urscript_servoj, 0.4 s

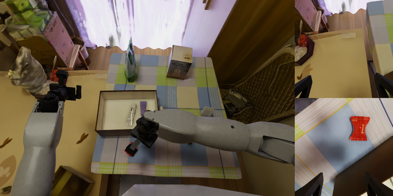R joints -40 -28 84 109 37 -25 82, 311 66 152, -11 9 -99, 60 80 0, 58. L joints -11 24 11 -104 12 44 8, 563 443 215, 78 8 -62, -1 -99 -15, 89. Torso joints -170. Base. Head 0 62. Camera 159 61 860, 47 -2 -88, 1 -100 2
servoj([-0.7019, -0.4940, 1.4697, 1.8975, 0.6498, -0.4448, 1.4305]) # right
rq_move(92) # right
servoj([-0.1866, 0.4210, 0.1855, -1.8076, 0.2116, 0.7622, 0.1340]) # left
rq_move(2) # left
set_torso([-0.170])
set_base([0.000, 0.000, 0.0000])
set_head([0.0000, 1.0834])

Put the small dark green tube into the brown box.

servoj([-0.7144, -0.6066, 1.4145, 1.9311, 0.5494, -0.4448, 1.3711]) # right
rq_move(114) # right
rq_move(4) # left
set_base([0.000, 0.000, 0.0001])
